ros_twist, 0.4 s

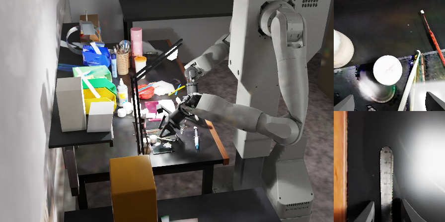R 303 -76 16, -4 44 -90, 100 -1 -4, 25. L 519 135 57, 67 -10 -74, -15 -99 0, 65. Camera 785 1741 1131, -15 -85 -51, -98 18 0

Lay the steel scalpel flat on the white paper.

right_twist: {linear: {x: -0.006, y: -0.003, z: -0.016}, angular: {x: 0.00, y: 0.00, z: 0.00}}
right_gripper: {position: 0.025}
left_twist: {linear: {x: -0.001, y: -0.002, z: -0.001}, angular: {x: 0.00, y: 0.00, z: 0.00}}
left_gripper: {position: 0.065}
